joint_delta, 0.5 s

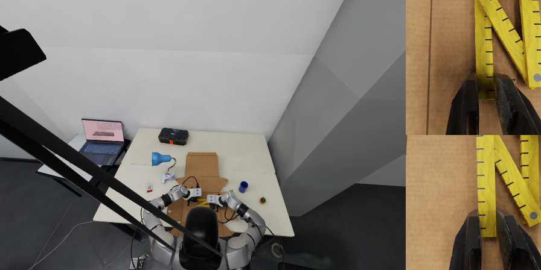R joints -55 -48 56 -1 19 29 55, 268 -50 19, -5 57 -82, 100 7 -2, 15. L joints -66 48 -68 8 -33 30 -45, 303 43 20, 3 -56 -83, -100 -5 0, 15. Camera -79 -15 1034, 69 4 -72, 5 -100 0

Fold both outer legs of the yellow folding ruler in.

R497500500501498510500515 L500499502507504502494515
